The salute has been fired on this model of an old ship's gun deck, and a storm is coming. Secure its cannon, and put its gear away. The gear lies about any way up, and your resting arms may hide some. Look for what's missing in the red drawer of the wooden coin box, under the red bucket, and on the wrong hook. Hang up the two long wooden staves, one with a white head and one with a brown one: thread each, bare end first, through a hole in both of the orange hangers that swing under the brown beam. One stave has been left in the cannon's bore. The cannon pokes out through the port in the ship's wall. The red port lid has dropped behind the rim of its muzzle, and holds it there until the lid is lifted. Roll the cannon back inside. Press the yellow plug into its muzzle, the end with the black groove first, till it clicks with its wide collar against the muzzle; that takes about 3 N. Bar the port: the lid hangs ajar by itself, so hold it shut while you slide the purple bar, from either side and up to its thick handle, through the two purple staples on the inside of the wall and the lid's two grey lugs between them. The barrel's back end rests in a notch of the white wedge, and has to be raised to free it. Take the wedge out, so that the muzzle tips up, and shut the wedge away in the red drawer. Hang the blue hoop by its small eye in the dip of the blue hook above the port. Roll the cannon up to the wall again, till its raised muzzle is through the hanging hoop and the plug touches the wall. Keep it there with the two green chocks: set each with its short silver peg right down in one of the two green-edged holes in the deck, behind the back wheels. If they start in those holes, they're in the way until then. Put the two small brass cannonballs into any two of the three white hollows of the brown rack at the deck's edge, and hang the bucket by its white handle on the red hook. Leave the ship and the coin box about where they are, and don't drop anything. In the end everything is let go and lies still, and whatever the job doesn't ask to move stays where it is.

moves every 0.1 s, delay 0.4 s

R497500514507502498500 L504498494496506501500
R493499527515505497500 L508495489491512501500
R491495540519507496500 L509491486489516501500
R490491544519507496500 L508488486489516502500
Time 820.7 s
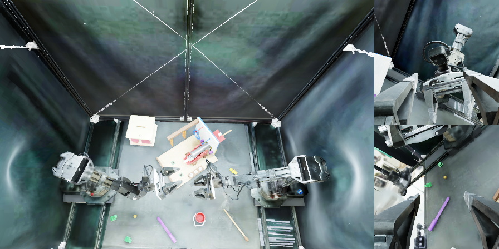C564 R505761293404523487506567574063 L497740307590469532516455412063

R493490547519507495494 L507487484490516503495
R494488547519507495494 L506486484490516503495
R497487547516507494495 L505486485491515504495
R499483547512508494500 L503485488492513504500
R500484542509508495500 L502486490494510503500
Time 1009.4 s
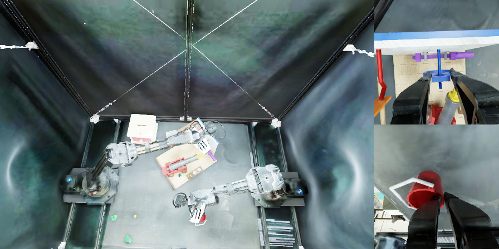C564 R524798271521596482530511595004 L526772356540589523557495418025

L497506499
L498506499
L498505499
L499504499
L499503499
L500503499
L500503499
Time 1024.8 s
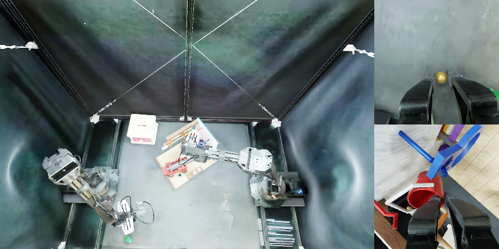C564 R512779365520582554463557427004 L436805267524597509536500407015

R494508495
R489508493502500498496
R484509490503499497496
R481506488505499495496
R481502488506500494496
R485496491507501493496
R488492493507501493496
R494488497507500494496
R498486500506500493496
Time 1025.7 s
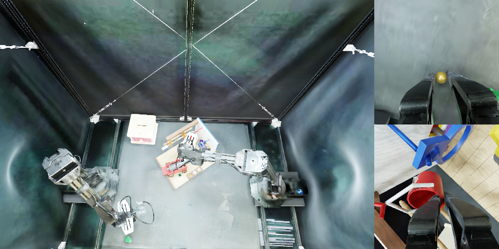C564 R507779362524578557467562429004 L436805267524597509536500407015

R503487504505500494496
R506490507505500494496
R504495504503499496496
R502498502
hold
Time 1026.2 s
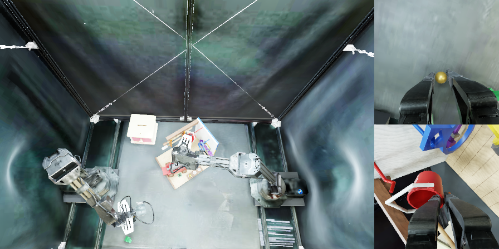C564 R506773362531571564472571435004 L436805267524597509536500407015

hold
hold
hold
hold
hold
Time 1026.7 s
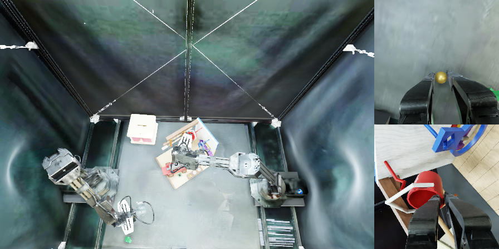C564 R507772363533568565474573437004 L436805267524597509536500407015

R503504501
R506508503
R507509504
R507505505
R506502505
R506502507501502501496
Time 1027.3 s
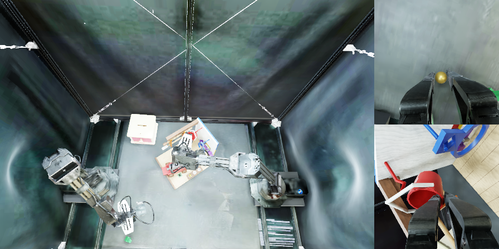C564 R508773363533568566476573437004 L436805267524597509536500407015

R506502507
R506502507
R505503506502501501496
R505504506503501500496
R504502505
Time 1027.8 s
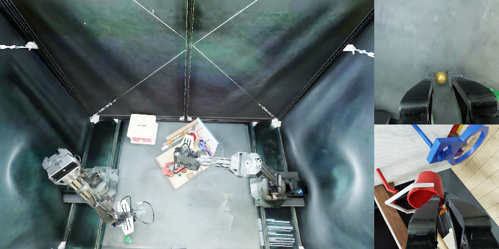C564 R510776364533567566477574436004 L436805267524597509536500407015

R502500504
R501499503
R502500503
R502500503
R502499503
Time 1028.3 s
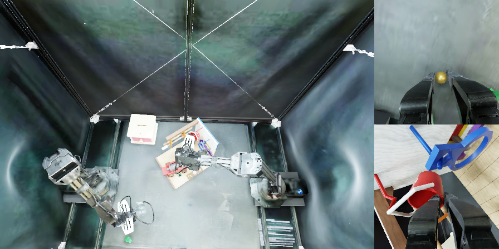C564 R512778365534565568478575438004 L436805267524597509536500407015

R501499503
R501499502
hold
hold
hold
hold
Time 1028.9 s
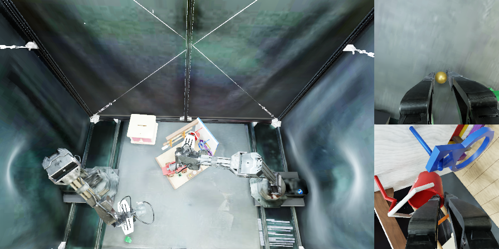C564 R512778365534565567477576439004 L436805267524597509536500407015

hold
R499498501
R499496501
R499493501
R498493501
R498493501
R498495501
R499496501
R501496502
R502497504
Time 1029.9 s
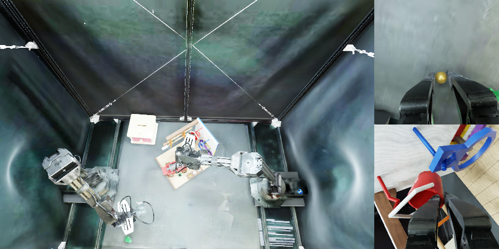C564 R512777366535565567477576439004 L436805267524597509536500407015

R504498504
R505501504
R504500503
R502501502
hold
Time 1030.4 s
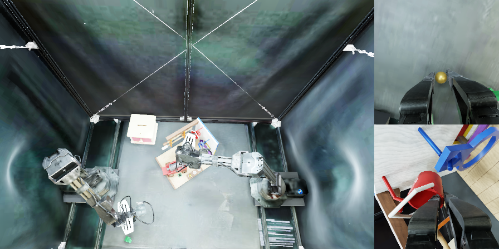C564 R513776367534565567476576439004 L436805267524597509536500407015

hold
hold
hold
R501503500
R501505501
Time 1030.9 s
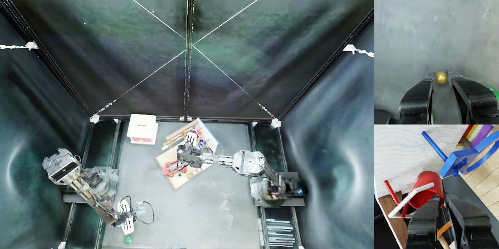C564 R514776368534565567476576439004 L436805267524597509536500407015

R500507501
R500507501
R501506501
R500505500
R500504500501501500527
R500503500501501500527
R500504499500500500520
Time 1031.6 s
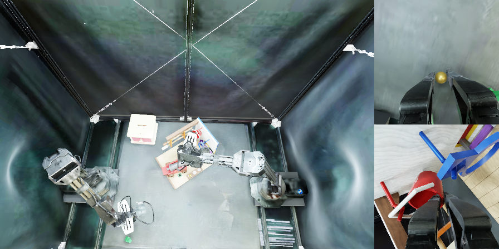C564 R514778368534566567477575439004 L436805267524597509536500407015

R500504499
R499503499
R500502500
R500503500
R497498494
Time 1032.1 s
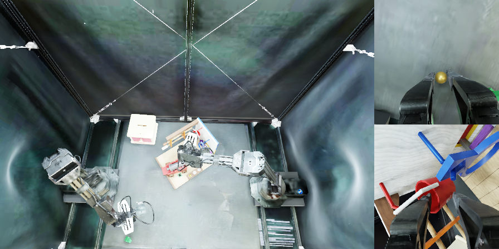C564 R514778368534565568476576439030 L436805267524597509536500407015

R495493490
R492489486
R489487483
R489487483 L511494508501496500490
R491490485 L522487516501492499490
R492492487 L531484523501488499490
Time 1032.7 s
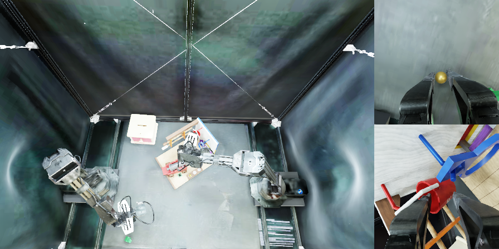C564 R515777367535565567475576440030 L436805267524597509536500407015

R493494490 L524487519501490499490
R495486482 L521489516501492499490
R498478472 L520491514501494499490
R498474469 L519492514500493499490
R502471466499498503500 L519492515500493499490
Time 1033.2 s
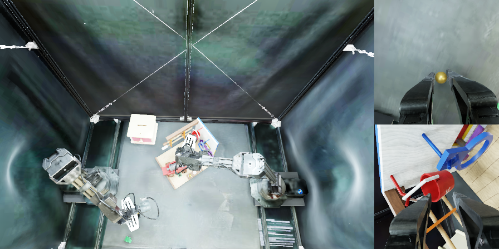C564 R513772363535565567475576440030 L442801271524596513543501410015

R508470465498497504500 L519492514501493499490
R513471464497497504500 L520491515501493499490
R519479465496496505500 L525492519501491499490
R523487465494495506500 L531493524502489498490
R526490466493494507500 L536493527502487498490
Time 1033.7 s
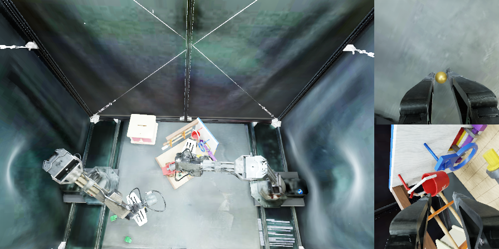C564 R514764352534566567476575439030 L451797277524596516552502415015

R518494476495495505500 L526495520501491499490
R519495476495494506500 L525497520501491499490
R524498473494494506500 L528497521501490498490
R529497468493493507500 L533498526502488498490
R520498476495494505500 L525498520501491498490
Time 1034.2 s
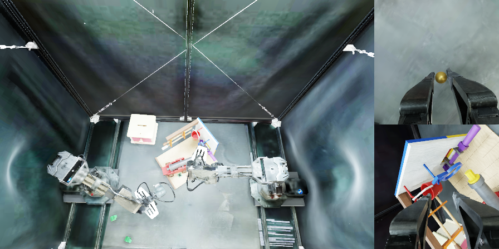C564 R523758339525573564474568432030 L462795286522595522564503423015

R520500478495494505500 L526498521501490498490
R525502478494494505500 L529499522501489498490
R529501474493493507500 L535499527502487497490
R521502479494495505500 L527498522501490498490
R517504484496496503500 L527498522501490497490
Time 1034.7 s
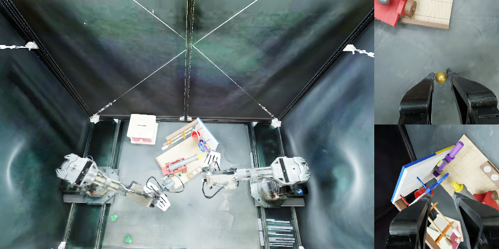C564 R533756330515579560473561426030 L472795293520594526572503431015

R516506487496496502500 L530498524501489498490
R518506487496496502500 L535498527502487497490
R513505489497496501500 L526498523502490498490
R512505489497496502500 L526497522501490497490
R514506488497496502500 L530497524501489497490
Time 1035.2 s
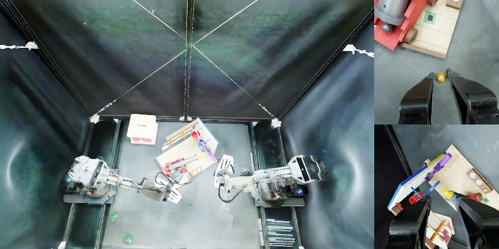C564 R544756323504584553472552419030 L485796302518594531582503443015

R517506487497496502500 L535497528502487497490
R513505489498497501500 L526496524502490498490
R519507487496496502500 L526495523502490497490
R528509485494495504500 L530495524502489497490
R535509482494493505500 L535495529502487497490
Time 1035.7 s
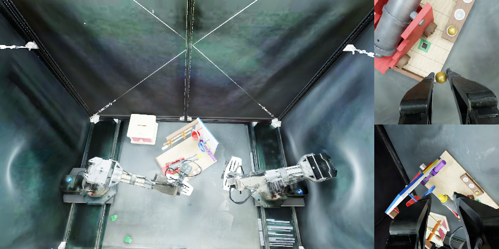C564 R551756320498587550473547416030 L498798312514592535590503457015

R526509486495494503500 L526494525501490497490
R513507491498496500500 L526494524501489497490
R503506495 L529493524502489496490
R499506496 L529493523502489496490
R498505496500499497500 L521491520501492497490
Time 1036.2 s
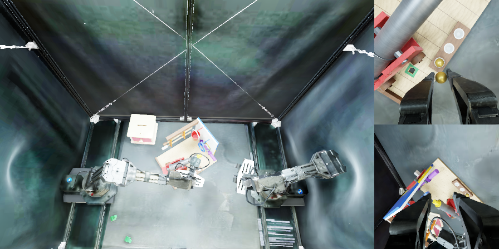C564 R563757315487589543475539411030 L510799321509591539595503471015

R498505497500499497500 L515495516501494497490
R498505497 L511500513501495497490
R498504497 L510501511501496497490
R499502498 L507500509501497497490
L505498508501498497490
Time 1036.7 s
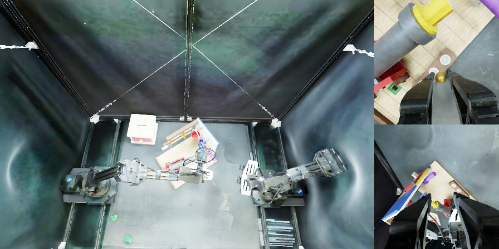C564 R565758315487590542475538411030 L519801327506591542598502482015

L503497507500498497490
L503498506
L502498507
L501499506
L500497506
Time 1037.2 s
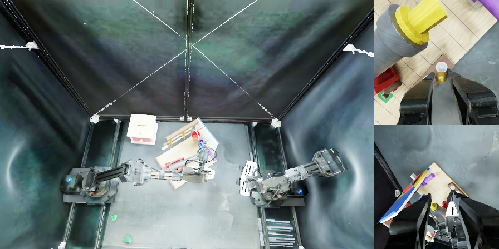C564 R564759314489590542476539411030 L521806329505591542599502485015

L499496506
L498494506
L498494506
L499493506
L499492506
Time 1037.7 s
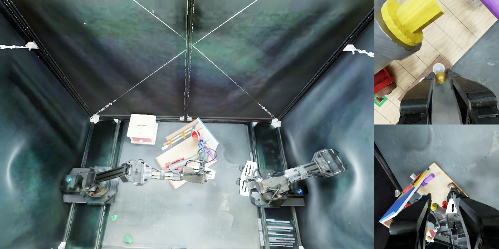C564 R564759314489590542477539411030 L522808329506591542599501485015

L499493505
L500493503
L501493501
L501493500
L501494500
L500497500
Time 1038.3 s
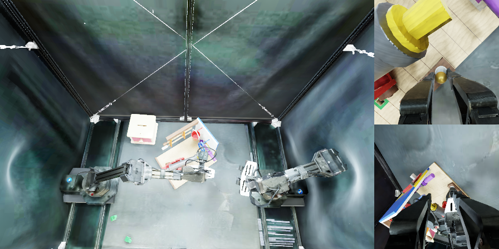C564 R564759314489590542477539411030 L521808330505591542599501486015

hold
hold
hold
L501505501
L502509502
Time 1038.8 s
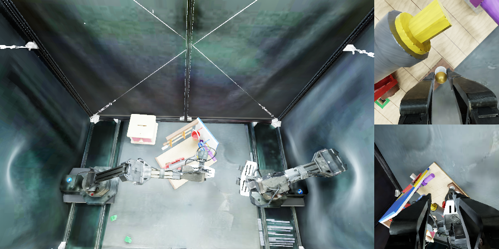C564 R564759314489590542477539411030 L521806330506590542599500486015

L502510502
L500513502
L499512501
L498512501
L498513500
L497512500
L497512500500500503514
L498511501500500502513
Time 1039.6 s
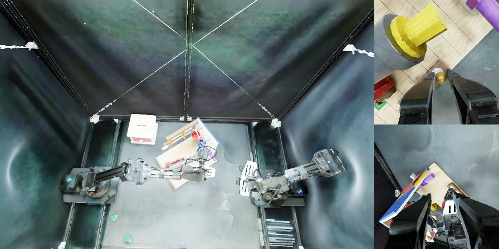C564 R564759314489590542477539411030 L523806331508590542599498486015

L499509500500500502510
L500504500
hold
hold
L502483500
L501469499
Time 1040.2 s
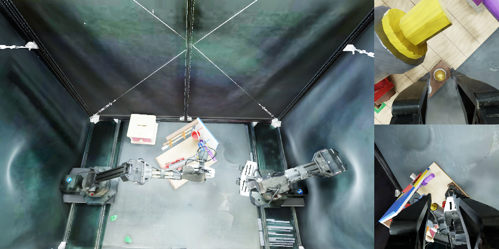C564 R564759314489590542477539411030 L522810331506590542599500486027

L498460491499505500500
L497452482498510498500
L495451468498516498507
L490456458498520500507
L488461452497523501508
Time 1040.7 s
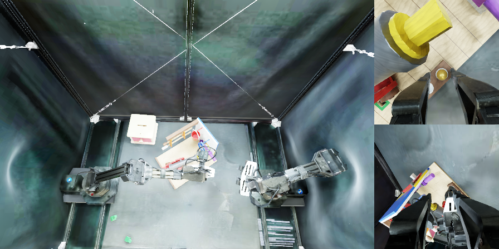C564 R564759314489590542477539411030 L521807331504590542599502486027

L487463453497523501505
L484468461497522501506
L481473467497521501500
L476480475497520501506
L473486481497519501505
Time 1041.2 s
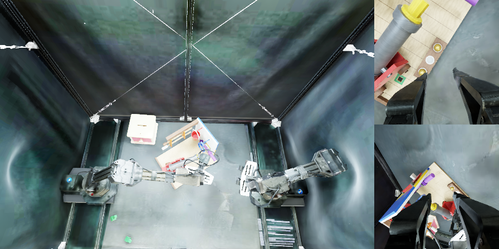C564 R564759314489590542477539411030 L518788317514592537591502458037

L468495490497519501506
L464502496497519501500
L463510505498517501505
L463515511498514501500
L466517515498511501500
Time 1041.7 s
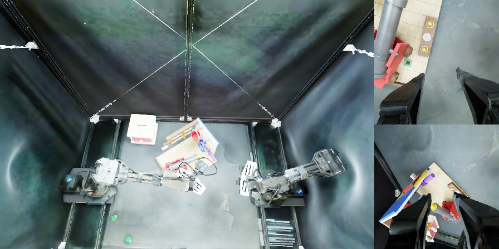C564 R564759314489590542477539411030 L508780308522594528574502433045

L466518517498510501500
L465519516498511501500
L465520516498511501500
L476514510498507501500
L475515510498507502507
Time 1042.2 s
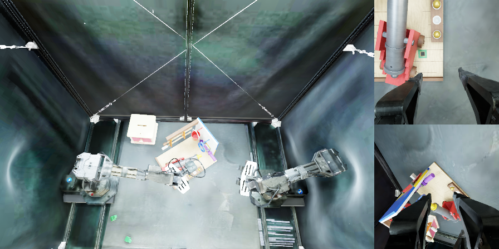C564 R564759314489590542477539411030 L495785312526594521559502419050

L472517511498509502507
L469518513498509501500
L475516511498506501500
L479514508498505501500
L481513506498505501500
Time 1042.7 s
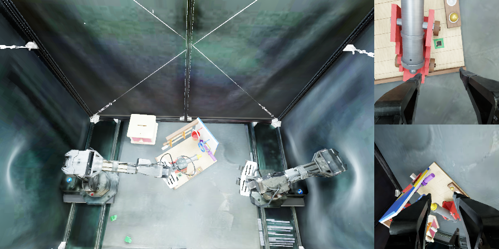C564 R564759314489590542477539411030 L482792318527595515544501410056

L483512505498504501500
L485511504498503501500
L487511502499503501500
L489509501
L489509501499502502500
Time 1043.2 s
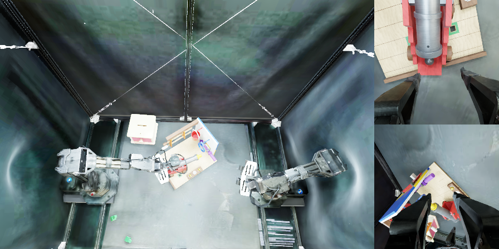C564 R564759314489590542477539411030 L474796323528595511536500407056

L489509501498502502500
L489509502498502502500
L491508501
L493507499
L495506498
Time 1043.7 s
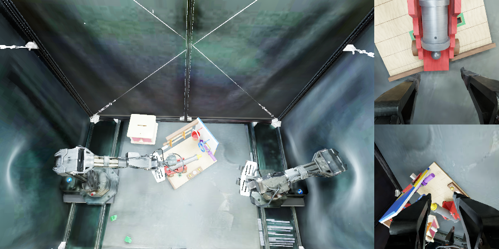C564 R564759314489590542477539411030 L470798325528596510532500405056

L496505498
L496505498
L496506498
L496505498
L498503498
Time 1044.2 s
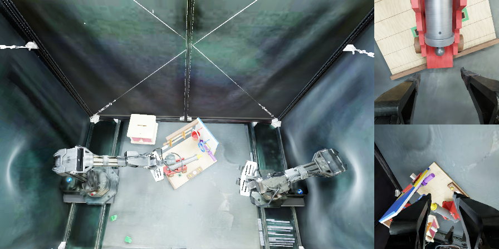C564 R564759314489590542477539411030 L469798326528596509530500405056

L499502499
hold
hold
L499502500
hold
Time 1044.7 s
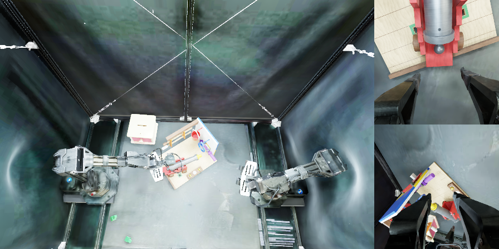C564 R564759314489590542477539411030 L468799325527596508531499405056

L503513501
L506523501
L505521501500501500500
L505518502
L504517502
L503513503
L501506502
L500502501
hold
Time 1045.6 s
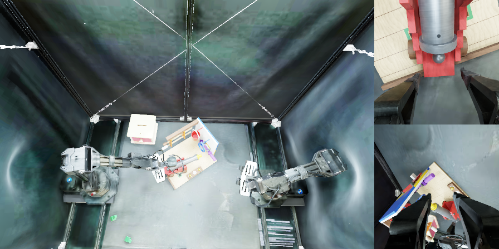C564 R564759314489590542477539411030 L471808326527596508530499404056

hold
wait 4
L501499501500500499460
L500499500500499499460
L501499501500499499460
L500499500500500500460
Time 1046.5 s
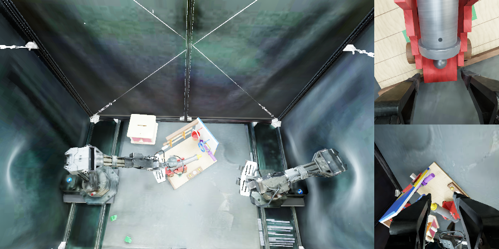C564 R564759314489590542477539411030 L471810326527596508529499404056

L500500500500500500460
L501499499500497500490
L502499497500495500490
L503499497500494500490
L505499496500494500490
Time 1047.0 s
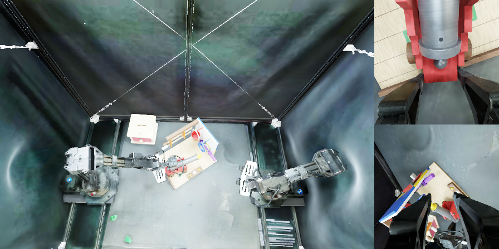C564 R564759314489590542477539411030 L471810326528596508530499404046

L506499496500494500490
L507499495500494500490
L508499495500494500490
L508499495500494500490
L508499494500494500490
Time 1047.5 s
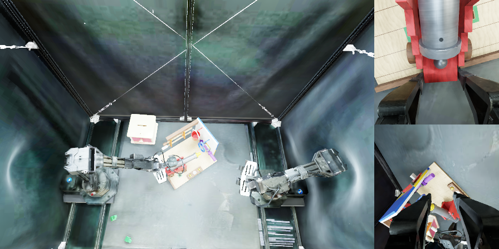C564 R564759314489590542477539411030 L471810325526596510538499408046

L507499494500494500490
L508499494500494499490
L508499494500495499490
L508499493500495500490
L508499493500494500490
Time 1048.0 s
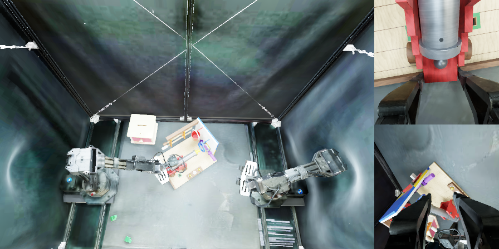C564 R564759314489590542477539411030 L472810324525596513548499412046

L507498493500497500490
L506499495
L506498496
L505499496
L504499496
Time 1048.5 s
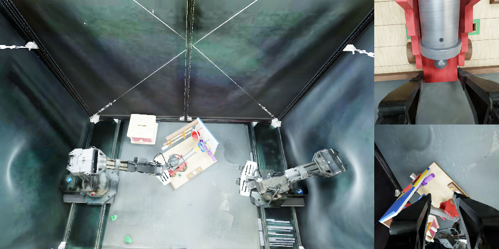C564 R564759314489590542477539411030 L474810323523596515556499417046

L504499496
L504499496
L504499496
L503499496
L502499496
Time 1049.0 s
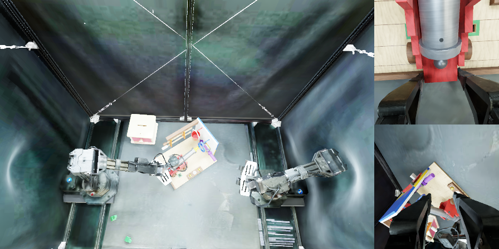C564 R564759314489590542477539411030 L474810323523596515557499418046

L502498497
L502499497
L501499499
hold
L501499501
